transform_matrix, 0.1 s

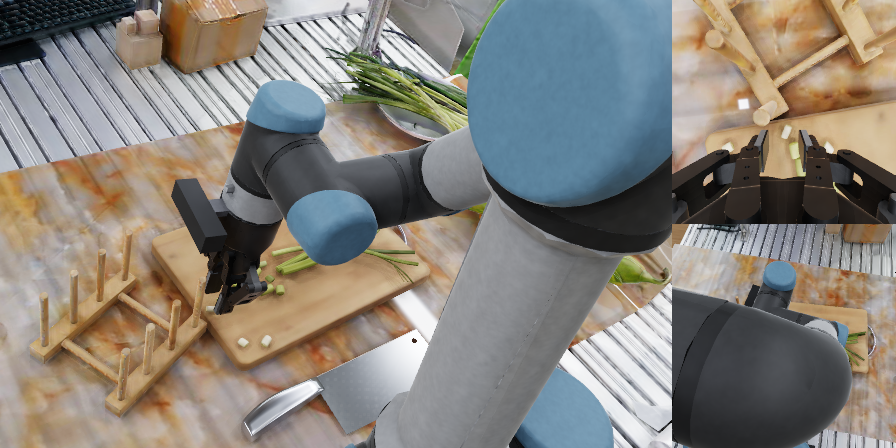R 380 119 59, 2 13 -99, 99 -11 0, 28. Camera -112 492 803, 49 -54 -69, -56 -80 23
matrix: 0.109 0.994 0.017 0.380 0.985 -0.110 0.132 0.119 0.133 0.002 -0.991 0.059; gripper: 0.028

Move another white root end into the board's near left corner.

matrix: 0.080 0.997 0.014 0.384 0.987 -0.081 0.139 0.123 0.140 0.003 -0.990 0.057
